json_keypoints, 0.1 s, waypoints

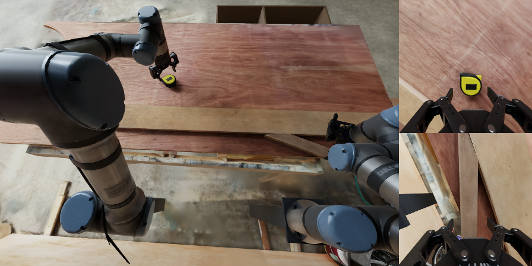R 283 -505 39, 0 0 -100, 94 -35 0, 88. L 635 231 61, 0 -1 -100, 68 -73 1, 88. Camera 50 14 765, 37 5 -93, 5 -100 -3
{"right": {"points": [283.2, -504.7, 159.1, 232.3, -486.1, 39.3, 333.1, -523.5, 38.9]}, "left": {"points": [634.3, 231.4, 181.3, 671.3, 191.4, 61.6, 597.9, 270.0, 60.9]}}

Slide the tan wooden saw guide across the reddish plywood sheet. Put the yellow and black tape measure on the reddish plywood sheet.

{"right": {"points": [282.2, -505.6, 159.0, 231.7, -487.0, 39.0, 332.7, -524.3, 39.0]}, "left": {"points": [635.1, 227.6, 176.3, 672.1, 187.6, 56.6, 598.6, 266.2, 56.0]}}
